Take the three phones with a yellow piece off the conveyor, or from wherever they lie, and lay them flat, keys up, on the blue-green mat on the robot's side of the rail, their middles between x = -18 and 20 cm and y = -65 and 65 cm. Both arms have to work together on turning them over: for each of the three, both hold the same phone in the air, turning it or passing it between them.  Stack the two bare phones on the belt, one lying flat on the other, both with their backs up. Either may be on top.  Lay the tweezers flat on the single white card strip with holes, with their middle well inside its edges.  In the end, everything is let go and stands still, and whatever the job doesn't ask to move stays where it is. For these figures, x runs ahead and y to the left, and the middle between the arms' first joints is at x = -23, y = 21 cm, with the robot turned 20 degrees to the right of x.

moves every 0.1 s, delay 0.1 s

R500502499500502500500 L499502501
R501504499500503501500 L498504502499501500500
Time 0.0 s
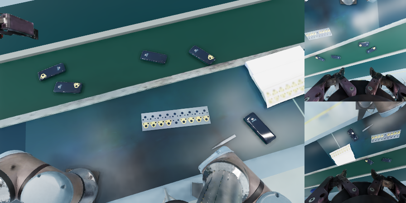C567 R600588317505589546400501510087 L415584333505587549401500510087

R503516495499512503500 L493517507498505501500
R505528492499520505500 L487528513496508502500
R508546486498534509500 L479548522494513504500
R510561481497545511500 L471564529492518506500
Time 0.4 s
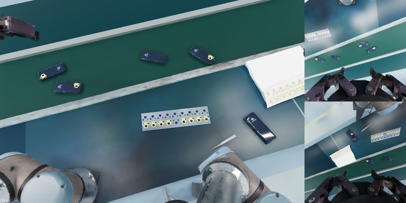C567 R600591316507589545402499518087 L414587334506588548401499513087

R512573478497554513500 L465578535490522507500
R513580475497559515500 L460587539489524507500
R513585474497562515500 L457592541489526507500
R513587473497564516500 L456595541488526507500
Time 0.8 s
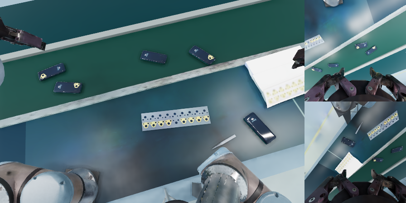C567 R603607311515591538418490557087 L407604342508592540405495530087

R513588473496564516500 L455596541488527507500
R513588472496565516500 L455597541488527508500
R513589472496565516500 L455598542488527508500
R512588472496565516500 L455598542488527508500
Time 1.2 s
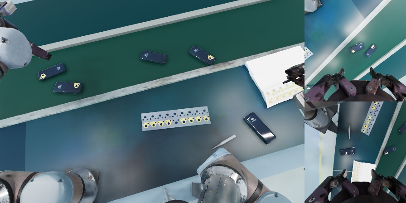C567 R606628305519595526461483590087 L396627353509596528414493551087

R512588472496565516500 L455597543488527508500
R512588472496565516500 L455597543488527508500
R512588472496565516500 L455596543488527508500
R512588472496565516500 L455596542488526508500
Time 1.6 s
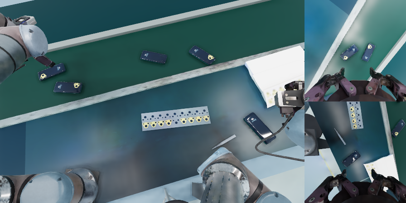C567 R609650298516598513516484598087 L386650363507598516428494569087

R511584473496562515500 L457590540489525507500
R510580474496559515500 L460585537489523507500
R508567478496549512500 L466571531491520505500
R506556482497541510500 L472559526493516505500
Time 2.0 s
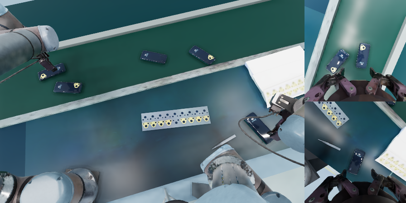C567 R612670292508600504564492577087 L376672373503600506445497583087

R504540487498529507500 L481542518495511503500
R503527492499520505500 L487528513497508502500
R502516495499512503500 L492516508498504501500
R501509497500506502500 L495509505
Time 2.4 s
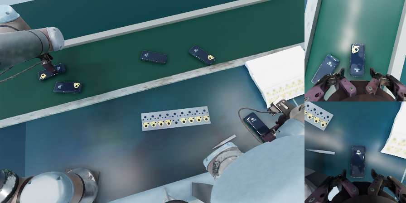C567 R613681289501600500583499556087 L371683378501600500454500589087

R501504499500503501500 L497504503
R500502499 L499502501
L499501501
hold
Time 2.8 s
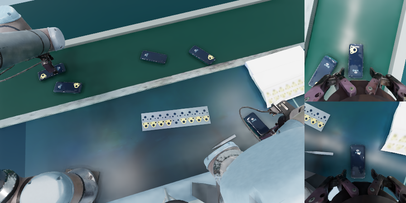C567 R613682288500600500585500553087 L370685378501600500455500589087

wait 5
R497503505
R493505509
R493510509
R494513508
R496514505
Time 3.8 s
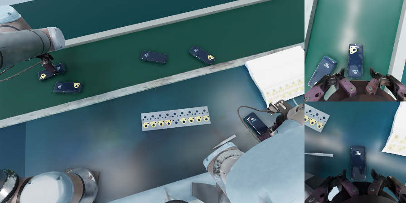C567 R612684289500600500585500553087 L370685379500600500455500589087

R498514503
R499511501
R499508500
R500505500
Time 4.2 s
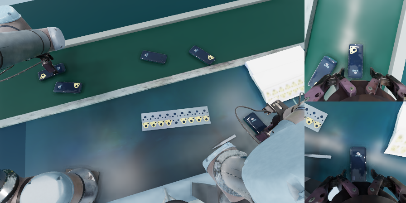C567 R612687290500600500585500553087 L370685379500600500455500589087

R500503500
R500502500
hold
R500501500500501500460
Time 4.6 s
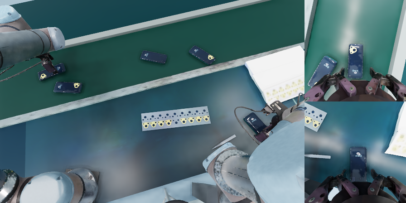C567 R612688290500600500585500553087 L370685379500600500455500589087

R500501500500501500460
R500501500500501500460
hold
R500497500500500500460
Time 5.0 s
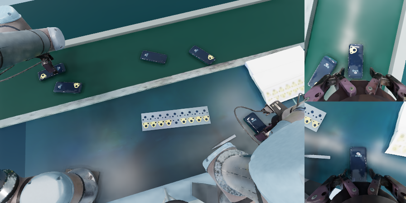C567 R612688290500600500585500552071 L370685379500600500455501589087

R500493500500500500460
R500480500500500500464
R500468501500500500464
R496462506500499500464
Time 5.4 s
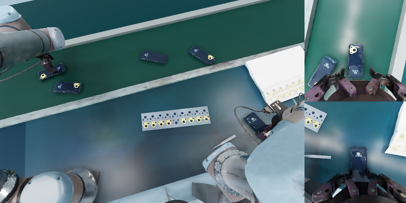C567 R611687290500600500585500552058 L370685379500600500455501589087

R491459510500498500490
R476464525500494500490
R462469538500491500490
R446475555500487500490
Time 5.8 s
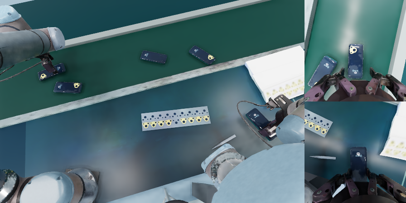C567 R609678293500600500584500554058 L370685379500600500455500589087

R433479568500485500490
R424483576500483500490
R418485581500482500490
R415488584500481500490
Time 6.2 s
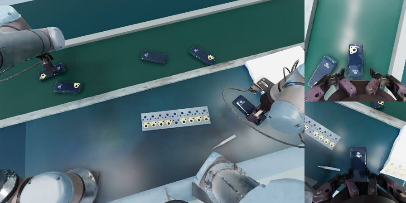C567 R595673308500600500578500563058 L370685379500600500455500589087

R413491585500481500490
R412494586500481500490
R412496586500481500490
R412499586500481500490
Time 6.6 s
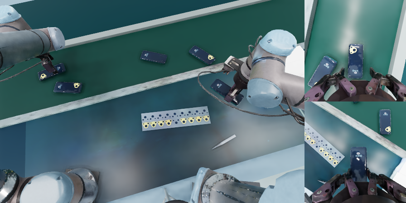C567 R575670329500600500567500574058 L370685379500600500455500589087

R412501586500481500490
R412504586500481500490
R412507586500481500490
R412509585500481500490
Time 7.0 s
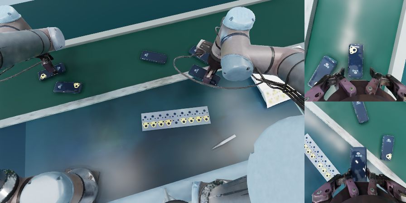C567 R557670348500600500556500583058 L370685379500600500455500589087

R412511585500481500490
R416513581500482500490
R421514577500482500490
R433513565500485500490
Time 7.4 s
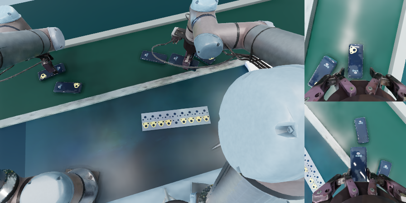C567 R534673371500600500541500591058 L370685379500600500455500589087

R444512554500487500490
R460509538500491500490
R473506526500494500490
R484503515500497500490
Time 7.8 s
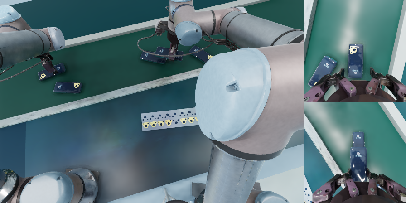C567 R521676385500600500530500595058 L370685379500600500455500589087

R492501508
R496500504
R498500502
hold
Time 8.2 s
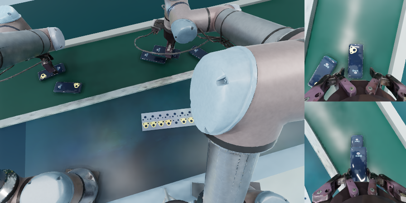C567 R518676388500600500529500596058 L370685379500600500455500589087

hold
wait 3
R496500501 L498503496500502500500
R491501502 L497505492
R474502506 L497509492
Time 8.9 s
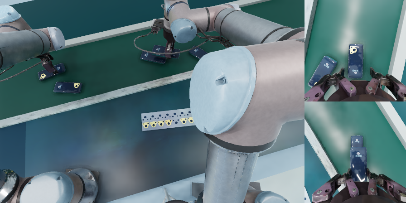C567 R517676388500600500528500596058 L370685379500600500456500590087

R460503509500499500490 L497512494
R454509510 L498513496
R453514510 L499513498
R465520508 L499512498
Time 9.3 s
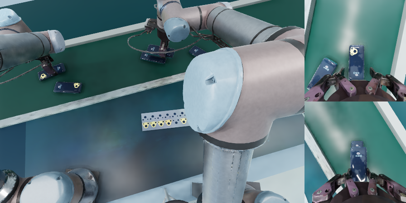C567 R510677390500600500528500596058 L369687377500600500457500590087

R476524505 L500509499
R486524503 L500507499
R493522502 L500505499
R496517501 L500504499
